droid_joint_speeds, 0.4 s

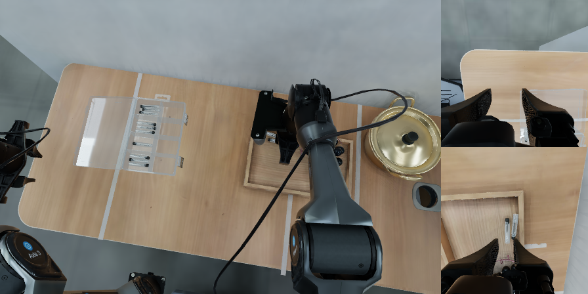R joints 7 120 -89 -1 64 -78, 407 -103 54, 1 0 -100, 100 -6 1, 25. L joints 50 105 -81 1 68 -42, 224 446 107, 3 3 -100, 100 6 3, 49. Camera 165 8 750, 27 5 -96, 18 -98 0

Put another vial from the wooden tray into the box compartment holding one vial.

[-0.15, 0.00, 0.11, 0.01, -0.11, -0.15, 0.86, 0.00, 0.00, 0.00, 0.00, 0.00, 0.00, 0.49]
